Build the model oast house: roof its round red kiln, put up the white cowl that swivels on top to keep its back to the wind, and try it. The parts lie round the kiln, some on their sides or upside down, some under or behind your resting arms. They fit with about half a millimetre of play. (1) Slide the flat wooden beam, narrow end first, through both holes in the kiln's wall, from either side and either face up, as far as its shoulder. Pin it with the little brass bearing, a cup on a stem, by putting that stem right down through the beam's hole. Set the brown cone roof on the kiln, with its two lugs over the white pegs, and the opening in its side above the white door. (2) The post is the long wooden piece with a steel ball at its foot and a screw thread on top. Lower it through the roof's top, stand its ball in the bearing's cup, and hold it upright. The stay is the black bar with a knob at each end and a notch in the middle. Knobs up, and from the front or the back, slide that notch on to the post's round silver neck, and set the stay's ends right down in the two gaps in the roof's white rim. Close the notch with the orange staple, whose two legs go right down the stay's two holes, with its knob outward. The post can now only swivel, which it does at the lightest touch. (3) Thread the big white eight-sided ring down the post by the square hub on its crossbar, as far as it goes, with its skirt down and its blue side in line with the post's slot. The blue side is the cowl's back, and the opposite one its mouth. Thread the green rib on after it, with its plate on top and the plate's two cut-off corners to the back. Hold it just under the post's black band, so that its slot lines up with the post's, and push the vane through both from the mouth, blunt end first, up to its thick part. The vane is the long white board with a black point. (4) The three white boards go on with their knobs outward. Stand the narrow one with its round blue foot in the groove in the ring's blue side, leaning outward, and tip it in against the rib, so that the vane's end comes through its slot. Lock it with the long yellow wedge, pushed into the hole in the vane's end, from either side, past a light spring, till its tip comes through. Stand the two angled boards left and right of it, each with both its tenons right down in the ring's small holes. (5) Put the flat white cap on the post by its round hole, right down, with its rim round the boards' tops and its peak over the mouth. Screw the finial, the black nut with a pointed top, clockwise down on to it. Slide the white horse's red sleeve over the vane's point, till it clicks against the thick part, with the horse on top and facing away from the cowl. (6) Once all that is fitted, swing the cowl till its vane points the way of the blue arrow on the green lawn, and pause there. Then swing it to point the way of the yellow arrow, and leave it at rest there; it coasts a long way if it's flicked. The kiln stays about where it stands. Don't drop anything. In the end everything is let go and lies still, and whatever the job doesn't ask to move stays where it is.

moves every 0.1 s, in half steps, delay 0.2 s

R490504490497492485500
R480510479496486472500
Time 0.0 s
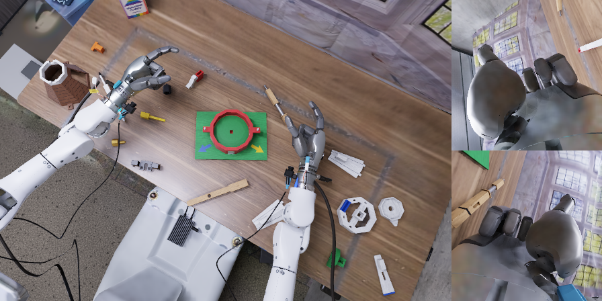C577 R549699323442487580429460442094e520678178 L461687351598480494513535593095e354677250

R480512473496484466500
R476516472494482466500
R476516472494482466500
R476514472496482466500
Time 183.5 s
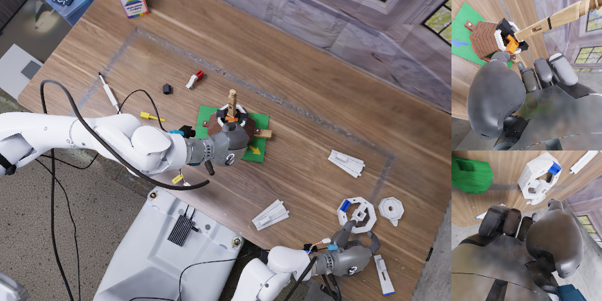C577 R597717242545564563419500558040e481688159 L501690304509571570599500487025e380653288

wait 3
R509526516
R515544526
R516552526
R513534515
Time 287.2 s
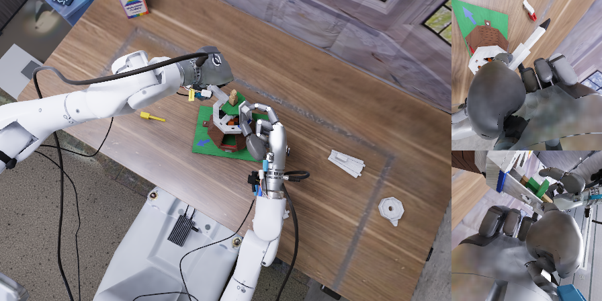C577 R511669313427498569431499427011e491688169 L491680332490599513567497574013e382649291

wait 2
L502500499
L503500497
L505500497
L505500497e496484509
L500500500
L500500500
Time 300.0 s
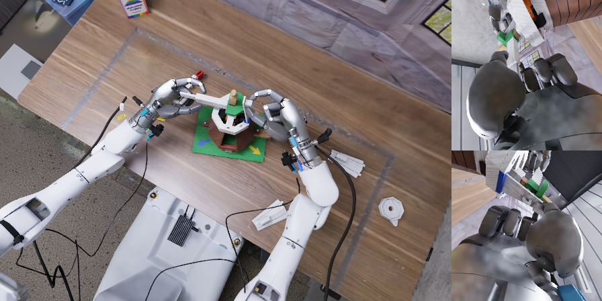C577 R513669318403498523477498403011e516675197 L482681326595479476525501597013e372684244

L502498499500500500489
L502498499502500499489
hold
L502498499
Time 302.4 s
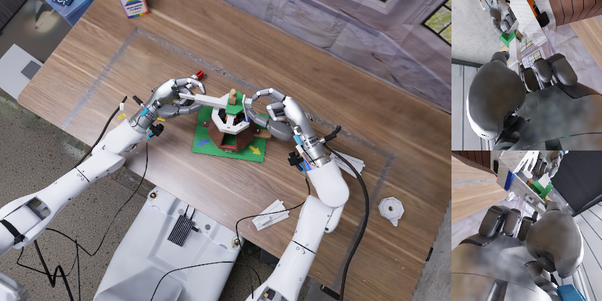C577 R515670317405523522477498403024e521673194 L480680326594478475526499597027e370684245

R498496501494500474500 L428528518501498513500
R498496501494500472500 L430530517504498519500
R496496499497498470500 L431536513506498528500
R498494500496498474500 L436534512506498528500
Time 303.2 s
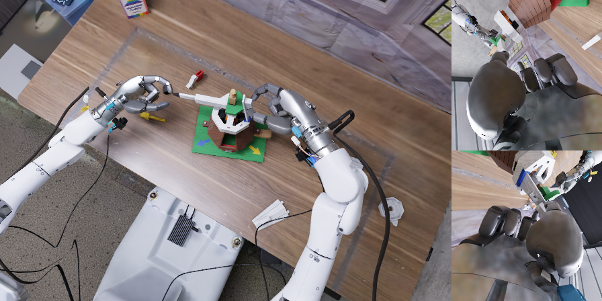C577 R515669318422560519476500403024e529669191 L455692331597508476524501597027e349676244

L440538509507498532500
L450530511505498524500
L451530509506498526500
L445542508508498535500
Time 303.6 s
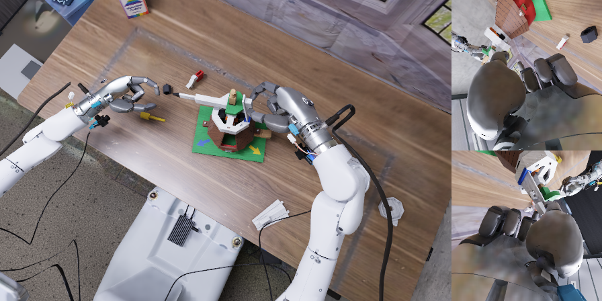C577 R514669318425564518477501403024e531668191 L445698333594526477523501597027e339670244

L455530508504498526500
L457528507504498526500
L451540507506498534500
L442544509509498539500
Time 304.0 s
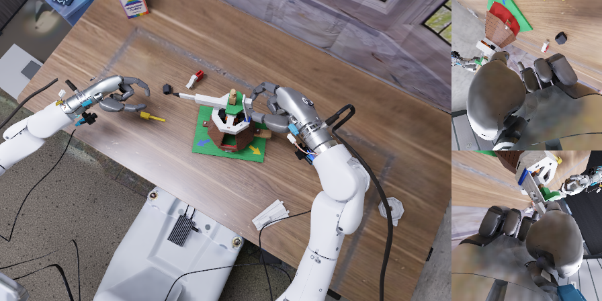C577 R514669318425564518477501403024e531667191 L437704334587545479523501597027e332663244

L449542507510498537500
L467526503505498524500
L473522502503500521500
L474526504505500524500
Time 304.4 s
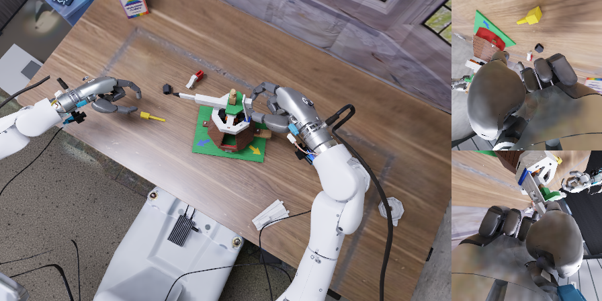C577 R514669318425564518477501403024e531667191 L428712335574565483521501598027e327656244

L474526504505498524500
L484518500505498515500
L486516499503500513500
L487516501503500513500
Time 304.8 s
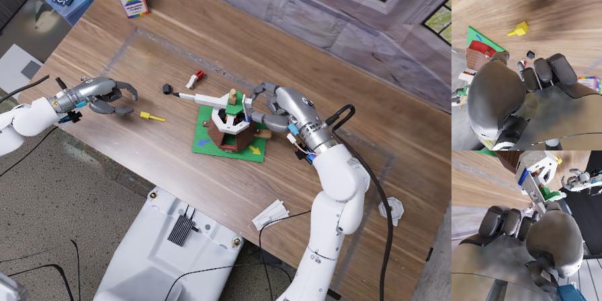C577 R514669318425564518477501403024e531667191 L424716336565575486521501598027e324652245

L489514502503498513500
L492514500503498513500
L490514500503500513500e494482509
L489512502501500513500
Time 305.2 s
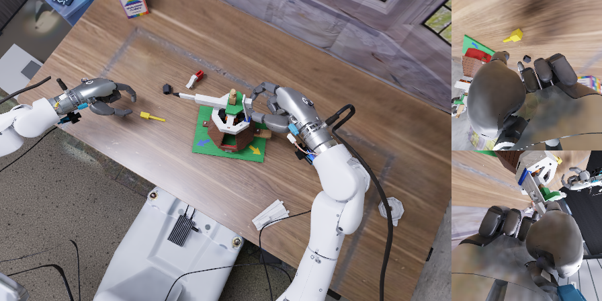C577 R514669318425564518477501403024e531667191 L422719336558581488520500598027e323650245

L492512500502500511500
L497508497
L497506497
L496504501
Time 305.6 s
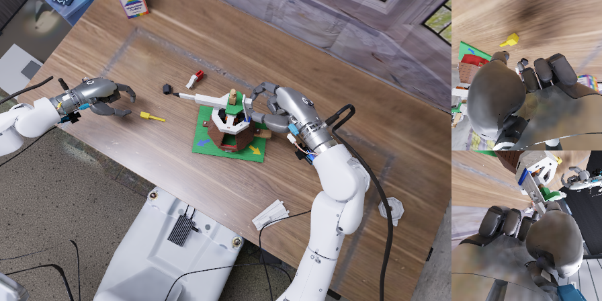C577 R514669318425564518477501403024e531667191 L421721336553584489521500598027e323648246

L496504501
L496502501
L498502501
hold
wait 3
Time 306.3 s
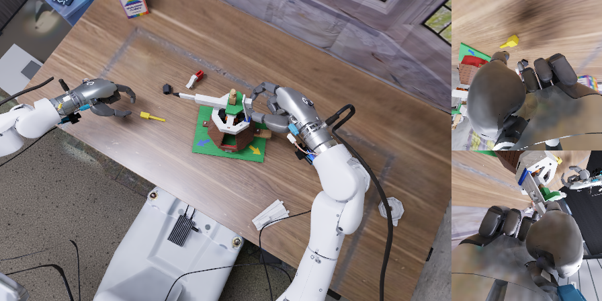C577 R514669318425564518477501403024e531667191 L421721336552584489520500598027e323649247

L509528498
L517552496
L518546494
L518536494
L519530498
L517532496
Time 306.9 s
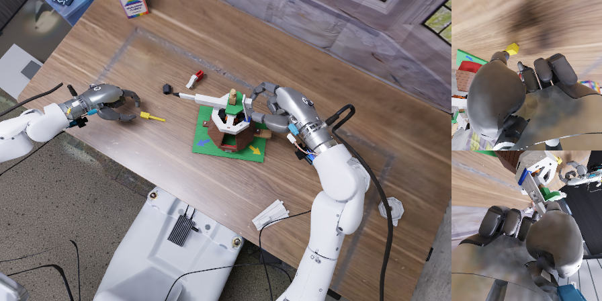C577 R514669318425564518477501403024e531667191 L423730335552585489520500598027e326653247

L515522497
R497500503 L513516499
R495502503500498500500 L513512499
R493502504 L511512496
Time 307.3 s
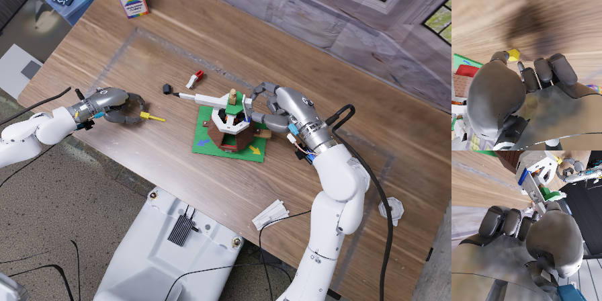C577 R514669318426564518477500403024e531667191 L425735335552585489520500598027e328656248

R495502505498498501500 L511512496
R495500503 L509508498
R495500505500496500500 L511508498
R490502508 L511510498
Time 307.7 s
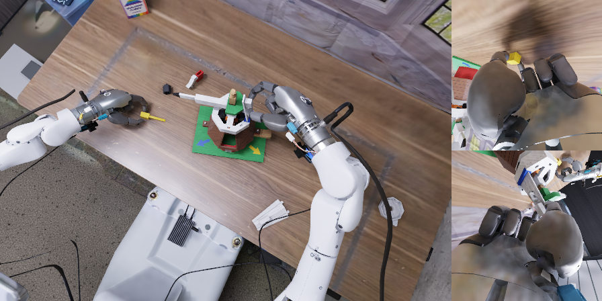C577 R514669318426565516478500402024e531667192 L427738334552585489520500598027e330658248

R492502506 L509506498
R495502503500498502474 L504502499499500498471
R500500502500498500474 L504498501499500498471
R498500501500500500491 L502498500500500500488
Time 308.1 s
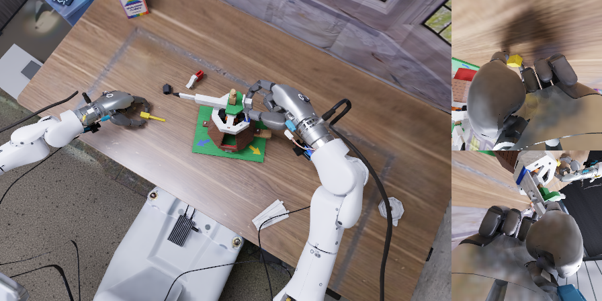C577 R513670319425565515480500402012e531666193 L428739334552585489520500598014e331659248

R498500501500500502491 L502498499500500500488
R498500500500500502491 L502500499500500500488
hold
hold
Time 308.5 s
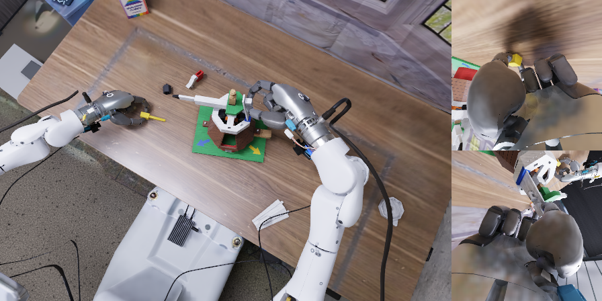C577 R512669319425565515480500402012e531666193 L428739334552584489520500598014e331659248

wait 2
R499500496500512500491 L505470497502500500490
R497500493500524500491 L507440496506498499490
R496500491500516500491 L507448497506500499490
R496500489500516500491 L517454490516498500490
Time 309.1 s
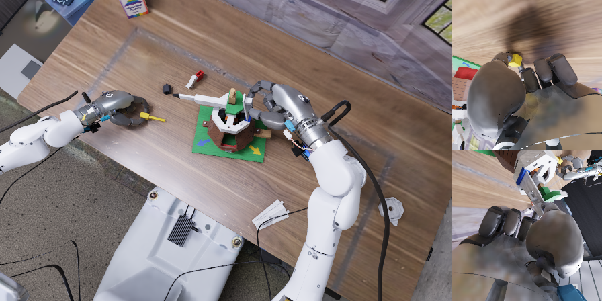C577 R512669319427565521472499404012e530668191 L429734334552585490519499598014e329658247

R498500491500522498491 L529450480526494502490
R494502488500518498491 L533452471523496499490
R492500490502520500491 L536452467523496497490
R496500491500526500491 L537448472529494500490
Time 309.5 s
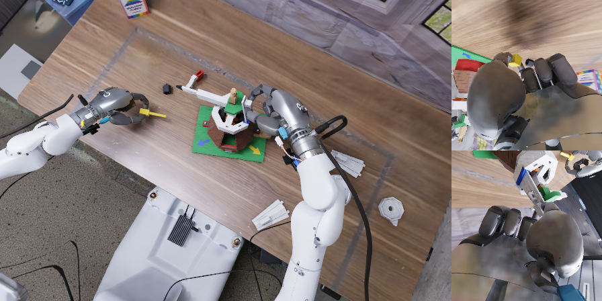C577 R512670317430565529461499408012e526673184 L433724331552585504517485597014e326656243

R492500490500518500491 L535460473521496499490
R492500490500518500491 L536464469521496499490
R494500492500524500491 L538458470529492500490
R489500493500516500491 L536468469519496498490
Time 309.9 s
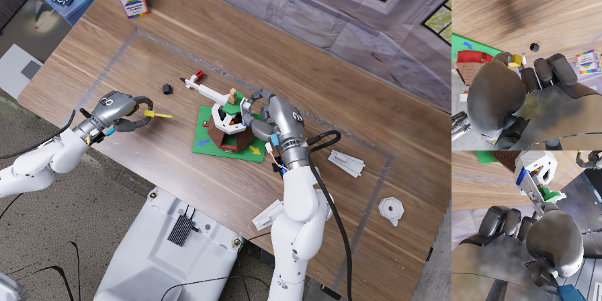C577 R512670316436565540447499415012e522677179 L438716329550584523512467594014e326659239

R489500493502518500491 L538468468519498498490
R494500492500526500491 L539456474531494501490
R489500493500516500491 L537468474519496496490
R487500493500516500491 L538474470519496496490
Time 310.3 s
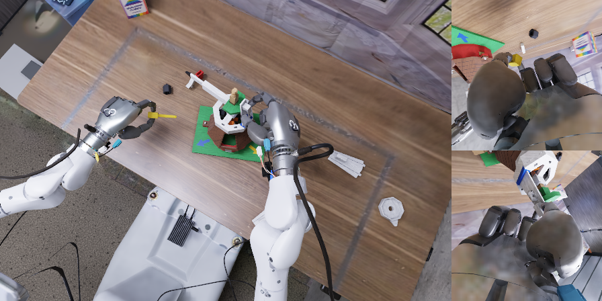C577 R511669315443565550434500425012e517680176 L445707324548578542509449585014e329663236

R493500494500526500491 L541460475533492501490
R485500492502530500491 L554456463535494500490
R483500492502530500491 L557462460531494499490
R483500494500528500491e471508520 L552466463533492499490
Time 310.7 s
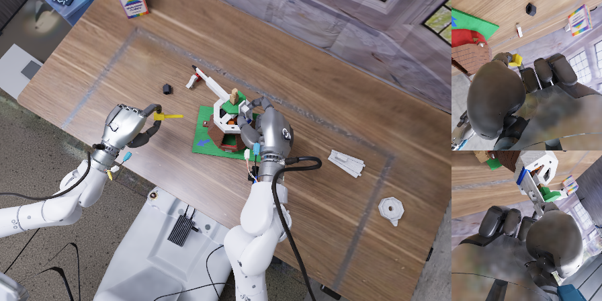C577 R510669314452565559422500437012e511683176 L452699319545567559506432573014e337671232

R483500494500528502491e469508528 L553468465533492499490
R482500496500530500491 L553470465535492500490
R482500498500530500491 L553470467535494500490
R482500500500528500491 L550472469534494502490
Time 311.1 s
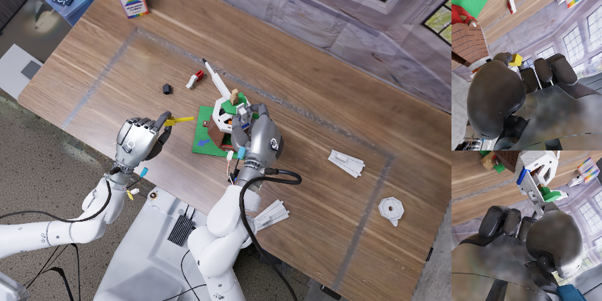C577 R508670312466565568410500456012e503685181 L462690313541549577502415553014e349680229

R482500500500528500491e425506540 L550474470534492502490
R485500503500516500491e430506521 L550474470537492500490
R489506502 L549478472535492500490
R500508500 L532490485520494501490
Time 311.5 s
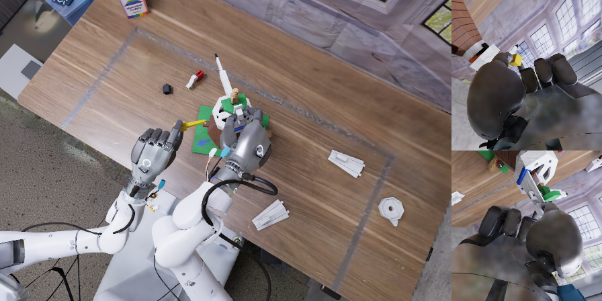C577 R506669312479564574404500473012e494686187 L471683306536527589500404529014e362686225

R500506500e465504490 L528492486516496502490e547508474
Re455504490 L524488485520494501490e550506470
R500506500 L524494487518494500490
R500504500 L516498493514496501490
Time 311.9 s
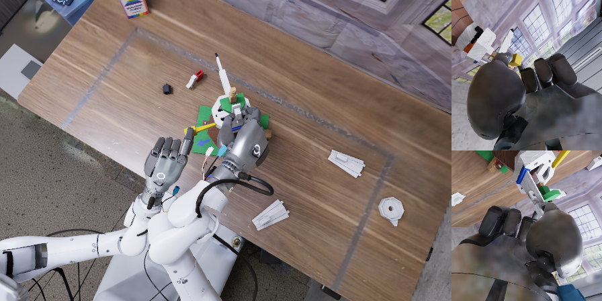C577 R506669312479564574404500473012e487686187 L477680302533512594499401513014e373688222

Re455502490 L516496500510498502490
Re442502486 L516498504508498502490e530500484
R500506498 L516496504506498499490e531500481
R500504498 L511502505504496499490
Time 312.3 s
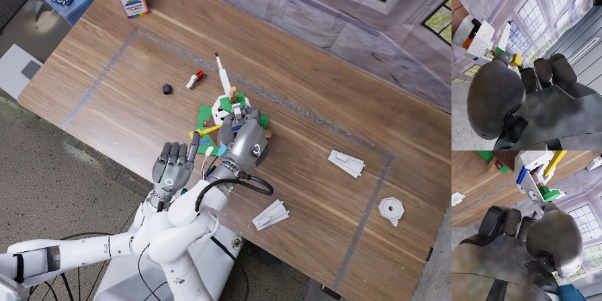C577 R505669312479564574404500473012e482687186 L481679301531504595500400504014e381689220

Re453498491 L511502505
Re447498490 L513498505504498501490
R500506498 L507496504
L503498503
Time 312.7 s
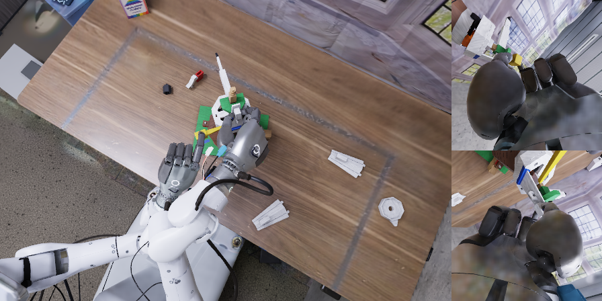C577 R505669312479564574404500473012e477687185 L483680301530502595500400502014e385689219

hold
hold
hold
hold
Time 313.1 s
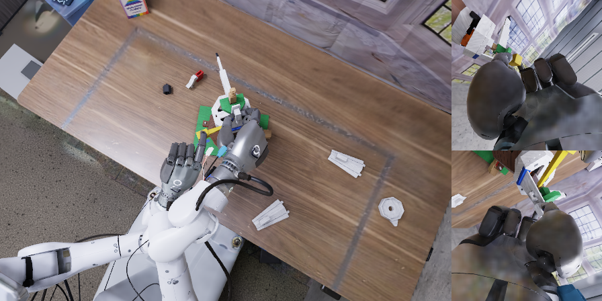C577 R505669312479565573404500473012e475687184 L484680301530502596500400502014e386689219

hold
hold
hold
L505498503502502500490
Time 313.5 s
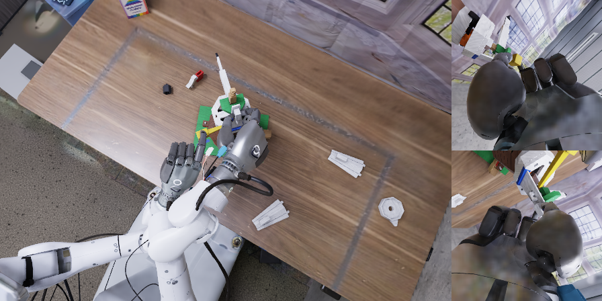C577 R505669312479565573404500473012e474686184 L484679301529501596500400501014e386689220

L510498509502504500490
L512500511502506500490
L512500509
L513500507
L515500506
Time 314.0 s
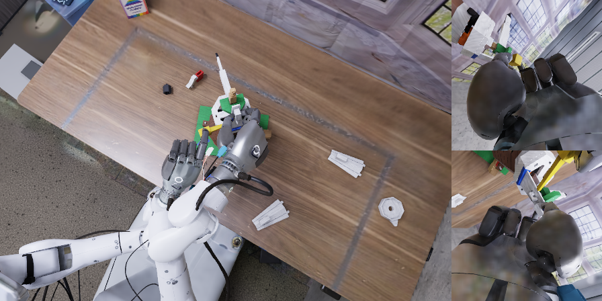C577 R505669312479565573404500473012e474686184 L486679303532500595500400500014e387689221

L510500502
L506500501
hold
hold
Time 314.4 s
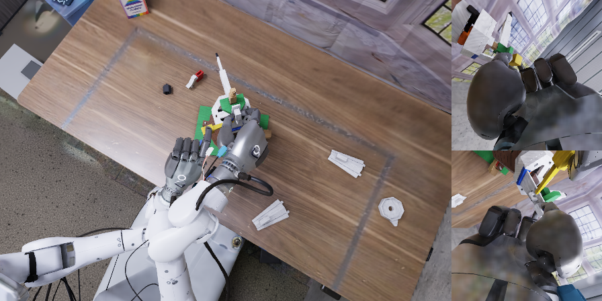C577 R505669312479565573404500473012e474686184 L487679304532500595500400500014e388688222

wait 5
L502498500502500499490
L506498501
L507498504
L505498503
L505500503
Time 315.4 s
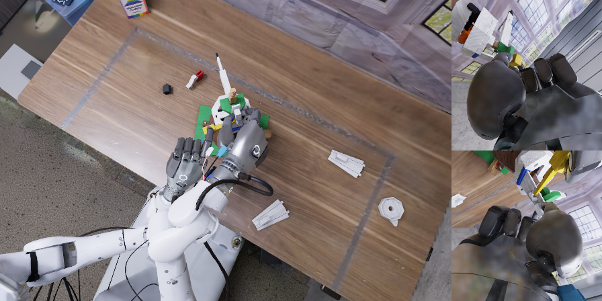C577 R505669312479565573404500473012e474686184 L489679304532500595500400499014e389688223

L507500504
L507500504
L507498504
L507498504
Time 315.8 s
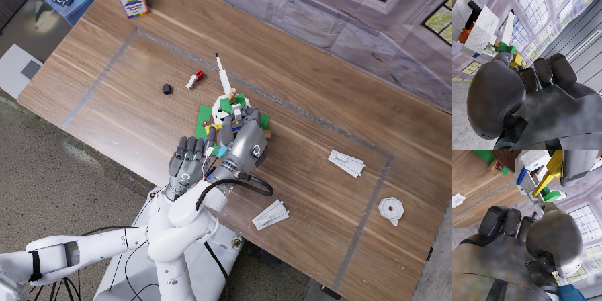C577 R506669312479565573404500473012e474686184 L490679305532499595500400499014e391688223

L507498504
L507498504
L507498504
L507498504
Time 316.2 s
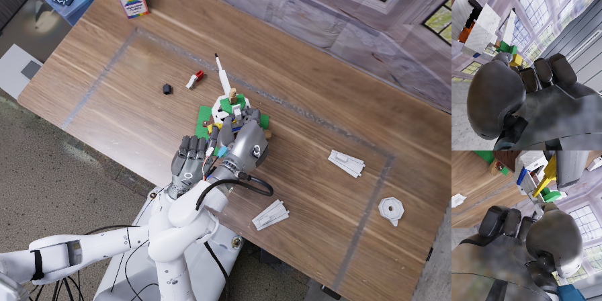C577 R506669312479565573404500473012e474686184 L492679305532500595500400499014e393688224

L507498504
L507498504
L507498504
L509498504
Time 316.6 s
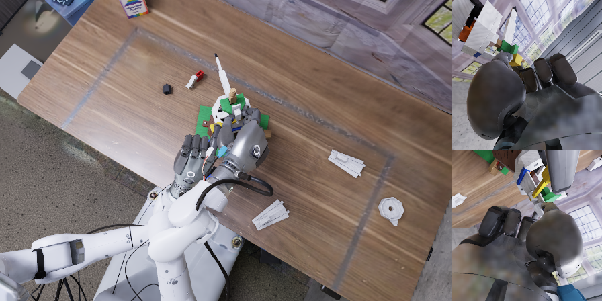C577 R506670311479565573404500473012e474686184 L493679306532499595500400499014e395688224

L507498504
L500500500
L500500500
hold
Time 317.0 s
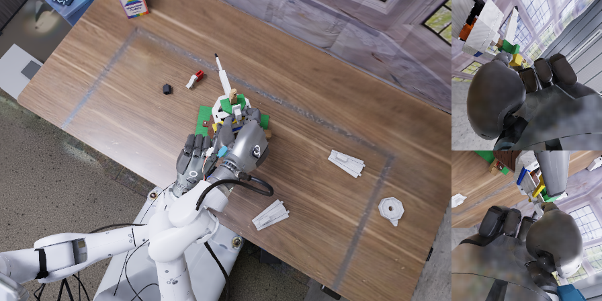C577 R506670311479565573404500473012e474686184 L494679306532499595500400499014e396687225

hold
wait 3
L500500502
L500498500
hold
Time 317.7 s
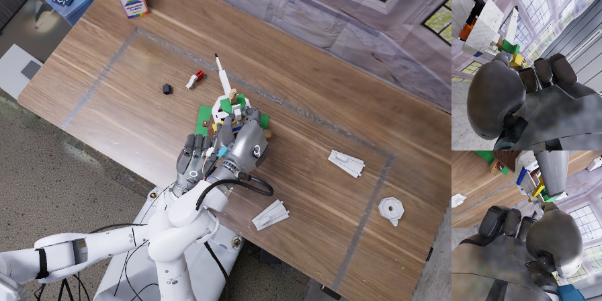C577 R506670311479565573404500473012e474686184 L494679306532499595500400499014e396687225

L502500500
hold
hold
L502502500
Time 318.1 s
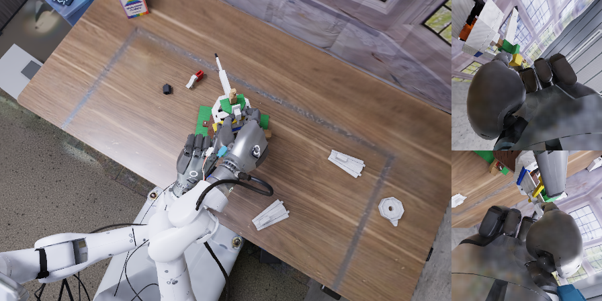C577 R506670312479565573404500473012e474686184 L494679306532499595500400499014e396687225

L502500500
hold
L504500501
L504500501
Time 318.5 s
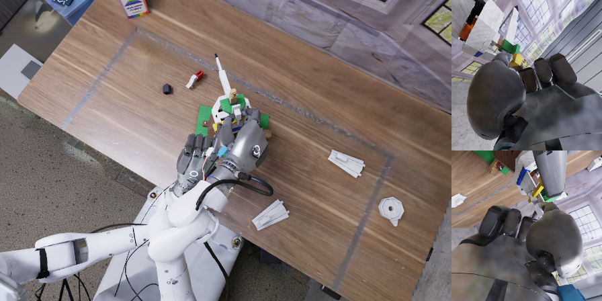C577 R506670312479565573404500473012e474686184 L495679306532499595500400499014e397687225

L506500501
L505500503
L505500503
L500500500
L500500500
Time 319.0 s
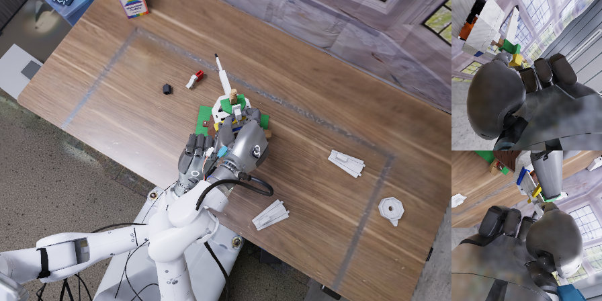C577 R506670311480565573404500473012e474686184 L495679307532499595500400499014e397687225

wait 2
L500500500500500500517
L500500500500500500517
L500500500500500500512
hold
